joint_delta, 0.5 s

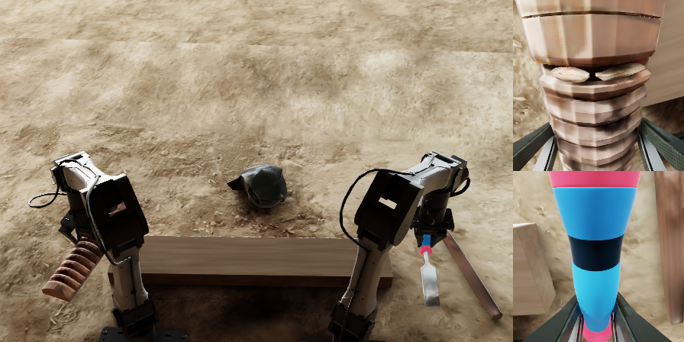R joints -37 101 82 -69 0 -36, 262 -429 112, 2 -1 -100, -2 -100 1, 27. L joints 37 86 67 -70 0 53, 202 385 115, 0 1 -100, -27 -96 -1, 72. Camera -841 -82 1266, 76 5 -65, 6 -100 0

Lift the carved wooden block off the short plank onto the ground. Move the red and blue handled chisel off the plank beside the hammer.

R490554415622493398473 L597592514574502423459
